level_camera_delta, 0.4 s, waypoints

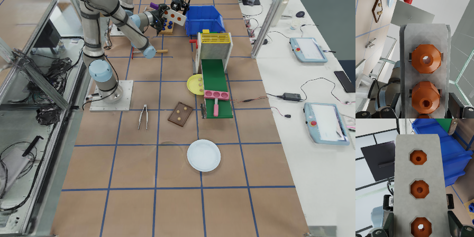R -75 726 1235, 60 25 75, -35 93 -3, 69. L -43 739 1247, -19 -10 -98, 35 -94 3, 65. Camera 998, 0 87 50, 100 1 0

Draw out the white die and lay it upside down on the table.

R500500500500500500460 L498499494500500500501
